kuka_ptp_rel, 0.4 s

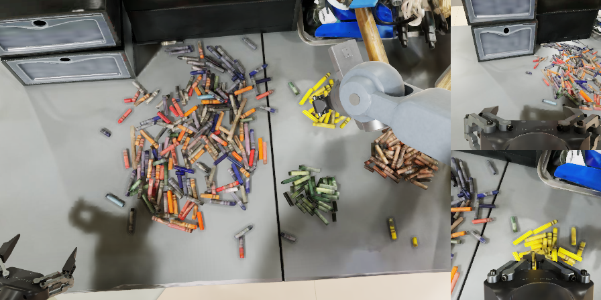R joints 27 43 -83 92 123 -37 35, 554 -209 38, 30 8 -95, 26 -97 0, 6. L joints 110 -79 -73 -136 -15 35 46, 299 317 133, 77 -25 -58, -30 -96 2, 103. Camera 125 20 1190, 29 -2 -96, -7 -100 0

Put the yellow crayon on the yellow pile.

R: PTP_REL {A1 1.27, A2 0.54, A3 -2.30, A4 -0.49, A5 0.16, A6 1.05, A7 -1.38}
R: GRIP(0.0)
